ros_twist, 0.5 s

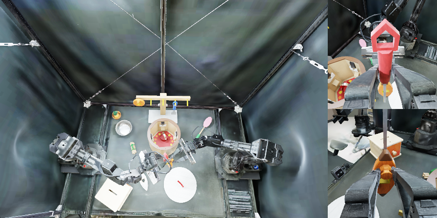R -24 -72 243, -48 86 -18, 87 49 0, 16. L -45 -29 389, 46 -80 -37, -87 -50 0, 16. Camera -204 -17 1252, 44 0 -90, 3 -100 1

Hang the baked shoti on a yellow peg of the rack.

right_twist: {linear: {x: 0.004, y: -0.001, z: 0.001}, angular: {x: 0.00, y: 0.00, z: 0.00}}
right_gripper: {position: 0.000}
left_twist: {linear: {x: -0.001, y: -0.001, z: -0.001}, angular: {x: 0.00, y: 0.00, z: 0.00}}
left_gripper: {position: 0.000}
